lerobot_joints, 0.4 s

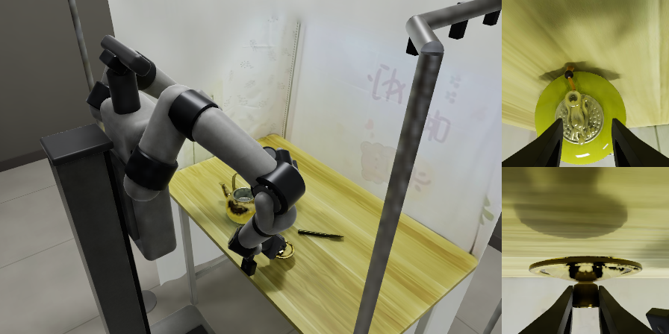R joints -55 57 -121 -108 -107 36 -44, 310 -184 60, 74 5 -67, -6 100 0, 18. L joints -48 4 -80 -68 -63 46 -90, 498 62 76, 21 53 -82, -92 38 2, 37. Camera -281 -845 945, 48 67 -56, 81 -59 0
{"right_j1.pos": -55.1, "right_j2.pos": 57.3, "right_j3.pos": -120.6, "right_j4.pos": -107.7, "right_j5.pos": -107.3, "right_j6.pos": 36.5, "right_j7.pos": -44.3, "right_grip.pos": 20, "left_j1.pos": -47.8, "left_j2.pos": 4.3, "left_j3.pos": -79.7, "left_j4.pos": -67.9, "left_j5.pos": -62.8, "left_j6.pos": 45.5, "left_j7.pos": -89.7, "left_grip.pos": 41}

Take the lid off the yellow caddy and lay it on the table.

{"right_j1.pos": -55.1, "right_j2.pos": 57.3, "right_j3.pos": -120.6, "right_j4.pos": -107.7, "right_j5.pos": -107.3, "right_j6.pos": 36.5, "right_j7.pos": -44.3, "right_grip.pos": 0, "left_j1.pos": -47.5, "left_j2.pos": 4.5, "left_j3.pos": -79.0, "left_j4.pos": -67.4, "left_j5.pos": -62.6, "left_j6.pos": 45.1, "left_j7.pos": -88.6, "left_grip.pos": 42}
